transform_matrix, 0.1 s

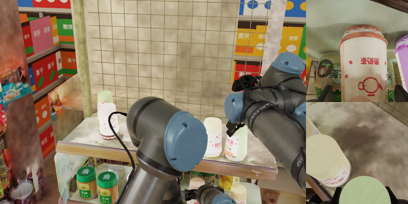R 428 -145 372, 35 36 -87, 72 -69 1, 61. L 449 -26 87, 79 35 -50, -41 91 0, 87. Camera -537 -115 883, 88 23 -40, 26 -97 0
right matrix: 0.596 0.723 0.349 0.428 0.629 -0.690 0.358 -0.145 0.500 0.006 -0.866 0.372; gripper: 0.061
left matrix: -0.457 -0.408 0.790 0.449 -0.208 0.913 0.352 -0.026 -0.865 -0.003 -0.502 0.087; gripper: 0.087

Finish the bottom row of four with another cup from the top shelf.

right matrix: 0.596 0.723 0.349 0.428 0.628 -0.691 0.358 -0.145 0.500 0.006 -0.866 0.372; gripper: 0.078
left matrix: -0.457 -0.408 0.790 0.455 -0.206 0.913 0.353 -0.023 -0.866 -0.002 -0.501 0.083; gripper: 0.047
